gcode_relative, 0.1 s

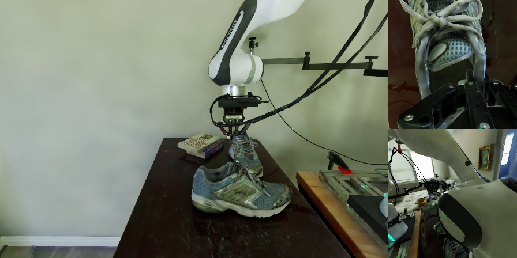R 366 -362 67, -6 15 -99, 100 -3 -6, 12. Camera 465 387 377, 8 -94 -33, -100 -8 0

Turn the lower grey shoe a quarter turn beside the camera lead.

G91 G1 X1.1 Y-0.4 Z0.1 A0.0 B0.0 C-0.5 S45.8
